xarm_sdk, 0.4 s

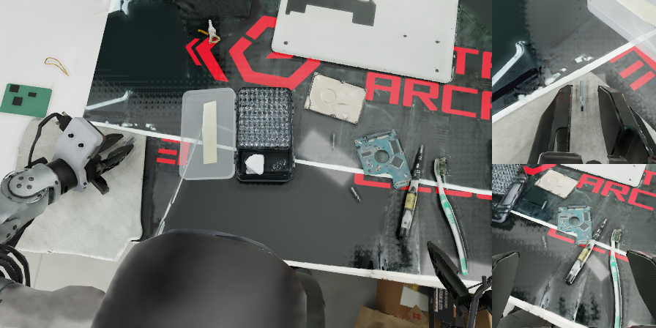R 173 -268 169, 73 38 -57, 41 -91 -7, 82. L 253 224 30, 67 -47 -58, -57 -82 2, 20. Camera 106 -5 692, 22 4 -98, 17 -99 0
right.set_servo_cartesian([172.8, -268.4, 168.6, -173.1, -54.7, 18.9])
right.set_gripper_position(850)
left.set_servo_cartesian([252.7, 223.9, 29.9, 178.2, -54.8, -33.2])
left.set_gripper_position(205)

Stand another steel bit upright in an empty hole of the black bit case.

right.set_servo_cartesian([172.8, -268.5, 168.7, -173.1, -54.7, 18.9])
left.set_servo_cartesian([254.3, 224.9, 19.7, 178.5, -54.8, -33.4])
left.set_gripper_position(189)
